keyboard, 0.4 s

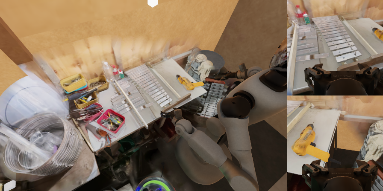R 699 924 875, -47 70 54, 77 2 64, 102. L 179 923 523, -19 60 78, 97 -2 25, 102. Camera 1079, -1 81 58, 100 1 0

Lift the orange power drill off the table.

R> a55 f10 w3 k6 e3 l4
